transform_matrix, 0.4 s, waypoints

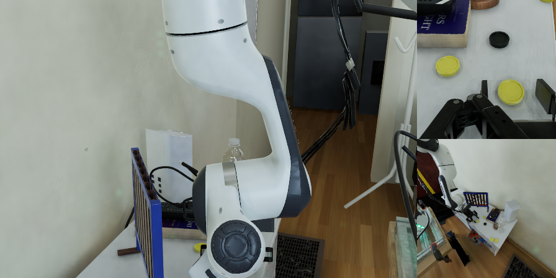R 378 -209 22, 23 -79 -57, -96 -27 0, 59. Camera 164 537 524, 33 -89 -30, -94 -35 0
matrix: 0.152 -0.962 0.226 0.378 -0.545 -0.273 -0.793 -0.209 0.825 -0.003 -0.566 0.022; gripper: 0.059

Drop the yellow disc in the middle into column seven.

matrix: 0.146 -0.967 0.208 0.377 -0.559 -0.254 -0.789 -0.212 0.816 -0.001 -0.578 0.013; gripper: 0.044
